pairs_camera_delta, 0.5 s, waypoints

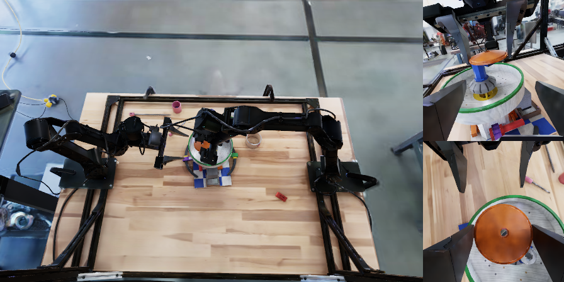R -29 11 902, -50 27 82, 18 -89 41, 62. L -102 21 920, 99 16 1, -16 96 -23, 79. Camera 1024, 1 -42 -91

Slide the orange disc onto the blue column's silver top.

R: position x=+3 y=-2 z=+3 rotation rx=+0.1 ry=+0.0 rz=-0.1 grip=-40 | L: position x=+0 y=+0 z=+0 grip=+1
